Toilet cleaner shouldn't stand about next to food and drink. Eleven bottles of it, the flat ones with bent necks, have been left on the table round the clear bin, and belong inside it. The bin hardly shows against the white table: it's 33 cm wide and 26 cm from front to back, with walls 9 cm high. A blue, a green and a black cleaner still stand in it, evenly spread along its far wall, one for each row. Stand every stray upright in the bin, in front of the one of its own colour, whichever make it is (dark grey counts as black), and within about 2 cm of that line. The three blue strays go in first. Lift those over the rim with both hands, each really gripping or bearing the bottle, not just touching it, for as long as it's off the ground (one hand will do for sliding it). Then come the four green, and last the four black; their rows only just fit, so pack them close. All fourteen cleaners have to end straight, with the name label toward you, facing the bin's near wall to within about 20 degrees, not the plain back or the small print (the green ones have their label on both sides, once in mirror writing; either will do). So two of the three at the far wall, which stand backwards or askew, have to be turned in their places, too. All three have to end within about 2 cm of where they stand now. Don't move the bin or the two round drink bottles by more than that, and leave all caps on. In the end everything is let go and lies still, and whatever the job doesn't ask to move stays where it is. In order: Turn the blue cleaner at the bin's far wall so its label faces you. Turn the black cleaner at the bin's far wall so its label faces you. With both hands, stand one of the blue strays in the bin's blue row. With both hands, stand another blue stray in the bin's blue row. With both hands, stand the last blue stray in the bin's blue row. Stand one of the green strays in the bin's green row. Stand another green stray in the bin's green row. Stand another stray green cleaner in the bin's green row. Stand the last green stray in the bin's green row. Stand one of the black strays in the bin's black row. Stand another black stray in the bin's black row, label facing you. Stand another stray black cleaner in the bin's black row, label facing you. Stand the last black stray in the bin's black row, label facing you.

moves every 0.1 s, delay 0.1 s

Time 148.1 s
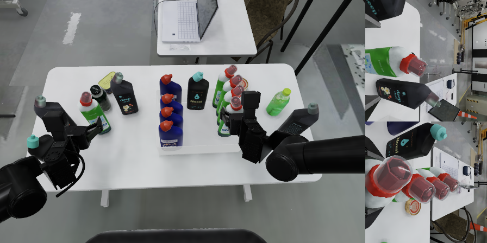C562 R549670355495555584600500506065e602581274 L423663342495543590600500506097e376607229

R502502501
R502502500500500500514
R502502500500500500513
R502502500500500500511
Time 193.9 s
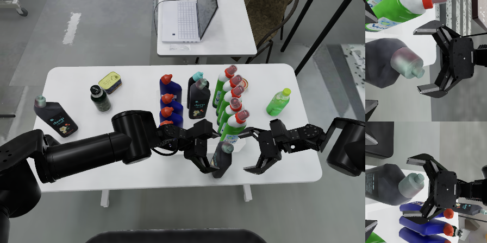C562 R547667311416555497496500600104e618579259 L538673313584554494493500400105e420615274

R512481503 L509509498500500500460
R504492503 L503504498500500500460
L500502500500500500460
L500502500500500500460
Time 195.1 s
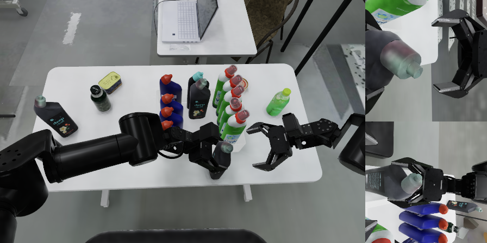C562 R551661312416554498497499600104e621576254 L541673311583556494494498400076e422615275

L504460504e495491503
L503467502e496494502
L504472501
L503482501
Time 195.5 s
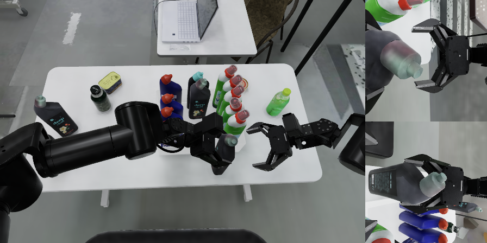C562 R551661312416554498497499600104e621576254 L541662311583556494494499400076e420612276

L503482503
L502482502
L503480502
L503482502
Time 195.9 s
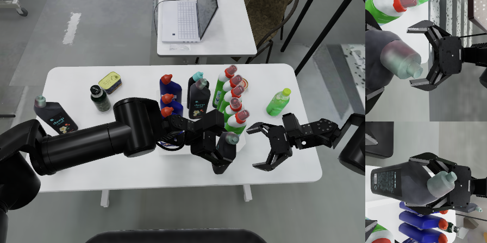C562 R551661312416554498497499600104e621576254 L541658311583556494494499400076e419610277

L503483501
L503483501
L503483501
L503486502
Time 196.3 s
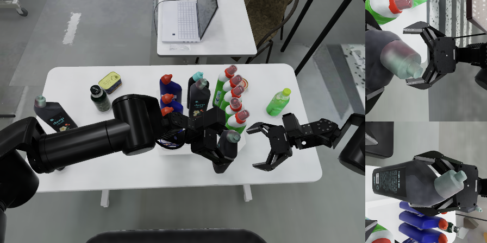C562 R551661312416554498497499600104e621576254 L541655311583556494494499400076e419609277

L503488502
L503490501
L503491501
L503491501
L503491501
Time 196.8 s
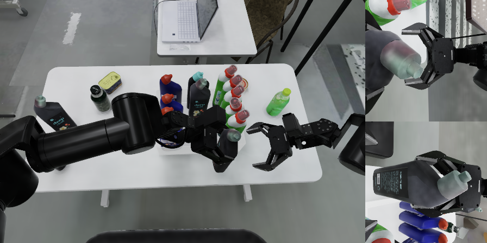C562 R551661312416554498497499600104e621576254 L541654312583556495494499400076e419608278

L502493500
L501496500
L501498500
hold
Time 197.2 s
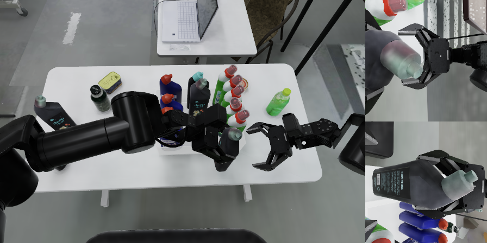C562 R551661312416554498497499600104e621576254 L542652312583555495494500400076e419608278

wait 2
L497498504500496500490
L494497508500493500490
L489497513500488500490
L486497515500484500490
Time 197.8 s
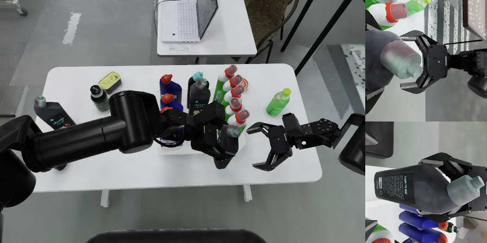C562 R551661312416554498497499600104e621576254 L540650314584555501501500400076e417608277

L485495516500482500490
L486495516499481500490
L487495515499481500490
L488495513500482500490
